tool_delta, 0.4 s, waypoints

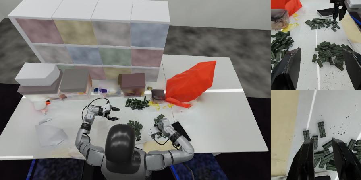R 163 1012 324, -12 99 2, -32 -6 95, 25. L -103 916 414, 95 31 1, 2 -2 -100, 59. Camera 1073, 1 83 56, 100 -1 0

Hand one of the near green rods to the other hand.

R500507509507490481499 L510500515489505508499
